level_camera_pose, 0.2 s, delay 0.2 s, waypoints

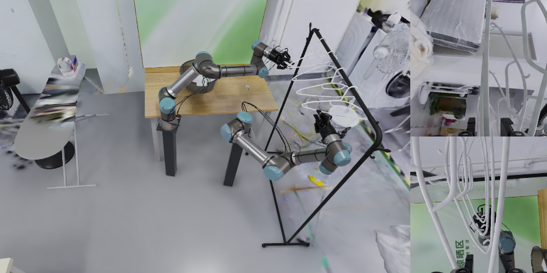R 691 959 1028, -14 -3 99, -7 100 2, 30. L 655 975 1511, 71 4 -70, 8 -100 2, 30. Camera 1539, 5 76 65, 100 -7 0
R673740507486497599493600502030 L664744628571504430508400502030

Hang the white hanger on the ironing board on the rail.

R673740507486497599492600501030 L659743632571504430508400503030
